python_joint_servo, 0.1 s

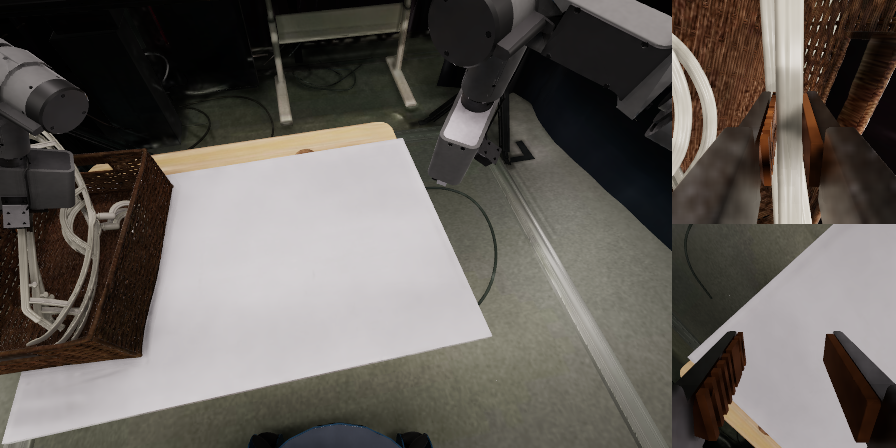R joints 40 101 -32 -95 -92 -19, 643 -180 187, 15 -8 -99, -87 46 -17, 36. L joints -31 68 -49 -66 111 131, 576 522 138, -19 50 -84, -39 75 54, 10. Base. Camera 299 -1 586, 52 1 -86, -1 -100 -1
right.servo_j([0.705, 1.771, -0.558, -1.658, -1.597, -0.330])
right.gripper.move(0.036)
left.servo_j([-0.547, 1.179, -0.847, -1.144, 1.933, 2.294])
left.gripper.move(0.010)
base.move(0.000, 0.000, 0.000)

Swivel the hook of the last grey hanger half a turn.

left.gripper.move(0.000)
